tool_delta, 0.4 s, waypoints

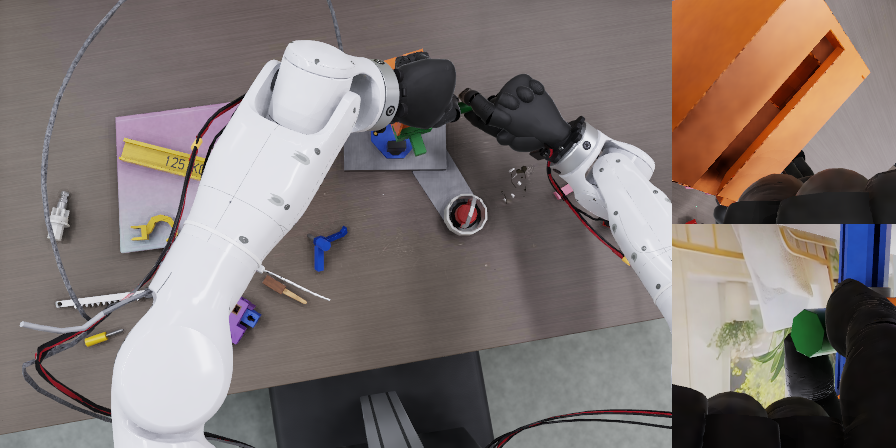R 186 1015 254, -90 44 -5, 30 52 -80, 12, tips 16 -130 191, 16 -156 187, -3 -123 118, 10 -123 107, 23 -120 99. L 102 918 246, -5 99 14, 95 0 32, 51, tips -35 109 200, -30 173 200, -27 122 116, -12 121 111, 6 120 104. Camera 1167, 0 100 8, 100 0 0

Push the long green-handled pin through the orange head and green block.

R489499519501499500488t500500500i500500500l500500500 L500500500500500500459t498501500i499501500
